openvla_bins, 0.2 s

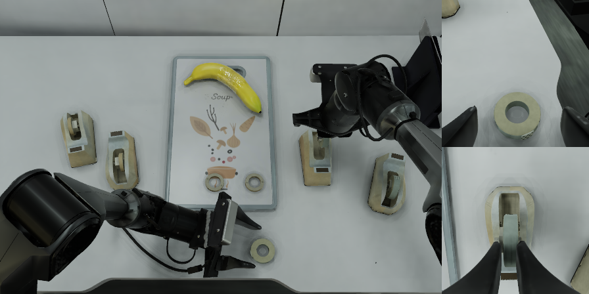R 201 -28 847, 0 29 96, 100 -2 1, 11. L 56 183 832, 84 35 42, -18 90 -40, 66. Camera 875, 0 -41 -91

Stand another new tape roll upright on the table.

127 129 129 130 128 129 0 131 128 130 128 128 128 168
